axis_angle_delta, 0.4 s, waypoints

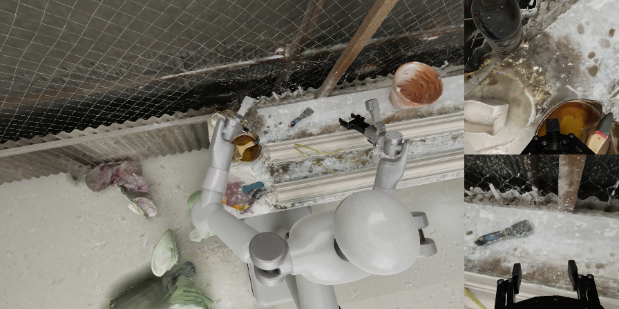R 501 -296 199, 74 21 -64, 23 -97 -6, 58. L 567 184 132, 35 -30 -89, -59 -81 4, 0. Camera 98 322 1357, 27 -5 -96, -17 -99 1

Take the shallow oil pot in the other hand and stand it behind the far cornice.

right position: 0.0 0.0 0.0; rotation: 0.70 0.65 0.29 0.1; gripper: 5.8
left position: -1.1 2.3 -1.0; rotation: 0.04 0.03 -1.00 6.4; gripper: 1.2
